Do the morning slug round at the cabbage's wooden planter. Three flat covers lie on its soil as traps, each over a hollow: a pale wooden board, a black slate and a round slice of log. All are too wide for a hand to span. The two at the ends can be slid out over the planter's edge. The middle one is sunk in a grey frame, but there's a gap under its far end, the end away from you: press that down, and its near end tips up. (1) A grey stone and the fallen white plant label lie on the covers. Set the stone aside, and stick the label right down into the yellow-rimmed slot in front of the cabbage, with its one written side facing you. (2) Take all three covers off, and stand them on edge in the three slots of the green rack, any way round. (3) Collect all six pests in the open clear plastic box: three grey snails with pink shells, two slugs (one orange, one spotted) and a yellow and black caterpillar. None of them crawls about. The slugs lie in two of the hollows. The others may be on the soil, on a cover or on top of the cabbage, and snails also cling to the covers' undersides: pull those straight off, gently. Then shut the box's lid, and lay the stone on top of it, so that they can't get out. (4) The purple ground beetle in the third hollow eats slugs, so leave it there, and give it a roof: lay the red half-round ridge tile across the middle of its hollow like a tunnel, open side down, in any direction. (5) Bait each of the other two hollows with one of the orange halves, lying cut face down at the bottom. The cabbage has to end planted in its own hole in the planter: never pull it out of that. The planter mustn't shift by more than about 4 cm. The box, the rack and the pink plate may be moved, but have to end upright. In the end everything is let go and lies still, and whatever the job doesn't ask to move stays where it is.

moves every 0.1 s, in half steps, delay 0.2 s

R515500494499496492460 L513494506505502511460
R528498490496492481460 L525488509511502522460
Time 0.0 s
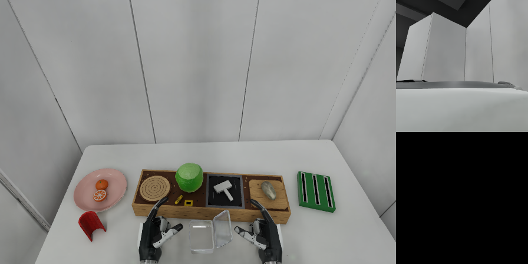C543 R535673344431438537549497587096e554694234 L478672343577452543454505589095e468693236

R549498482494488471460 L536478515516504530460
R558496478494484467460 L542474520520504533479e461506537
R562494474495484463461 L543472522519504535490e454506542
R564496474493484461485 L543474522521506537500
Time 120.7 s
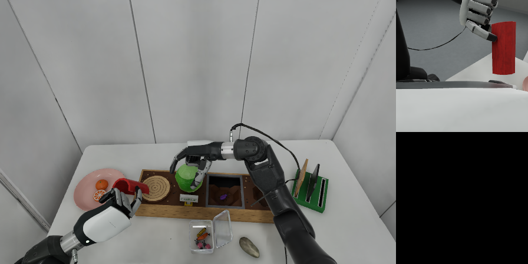C543 R486644359443535426422502562070e561648322 L449643344504515599596471500057e384647251

R478442531470492516500e482410526 L561450514527534506490
R492472529485500504500 L551458513522528505490
R501492520494504497500 L539466511518522502490
R501498506 L531474510516516502490
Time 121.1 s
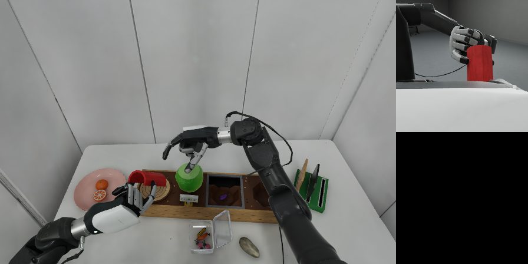C543 R482633364445512417417504556070e556635327 L460635346526500597594477475057e388650262

R503502505 L525482507512512504490
R502502502e520492503 L518486504508510501490
R502500502e524490503 L514488502506508501490
R507510509503504494500 L514490504506508501490
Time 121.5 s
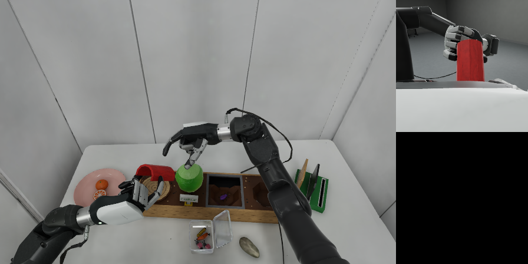C543 R482631364445511417417504556070e556631328 L465631347536493593591481464057e390650270

R507506509 L516490502508508503490
R503498505 L518490504508508503490
R503498505 L516488502508508501490
R503498505e514490502 L512492502504506501490
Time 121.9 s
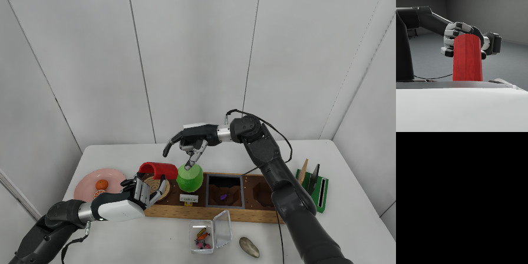C543 R482633365444512418418505556070e558630328 L467629348540490591589484459057e391649273

R503500505e514490502 L506496501e499492508
R505506507
R503502506
R503498506
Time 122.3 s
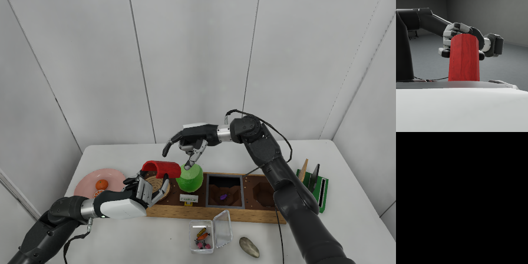C543 R482632364445511417417505556070e560630328 L469629348543488589588485455057e392649276

R503498506
R503500505
R503500505
R503500505
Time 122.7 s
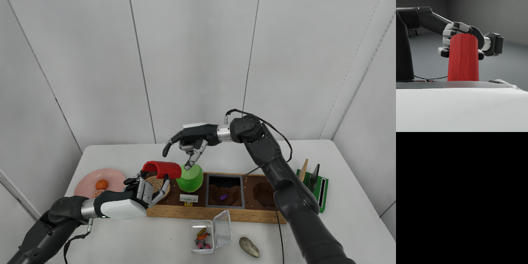C543 R482632364445511417417505556071e560630328 L469628348544488589588485455057e392649276

R503500506
R503500506
R503500506
R503500505
R503500505
R495502491
R489504478500504500500
R484504472
R487508474
R491508481500504498500e526506500
R492506485e528498500
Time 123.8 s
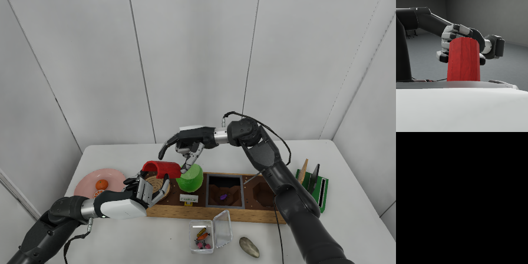C543 R479631360444511418418504557071e561633328 L469628348543488589588485455057e392649276

R501510494501504496500
R501508496
R497504494
R493504491
